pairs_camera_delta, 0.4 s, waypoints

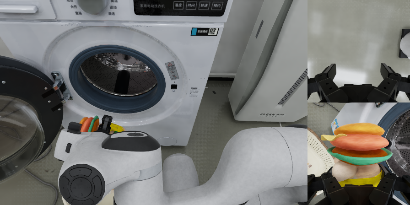R -161 101 603, -16 -7 98, 29 -96 -2, 71. L -144 721 227, 2 62 78, 98 -16 10, 85. Camera 953, 0 -63 -78

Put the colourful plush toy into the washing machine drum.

R: position x=+17 y=-59 z=-3 rotation rx=+23.2 ry=+3.8 rz=+17.7 grip=-40
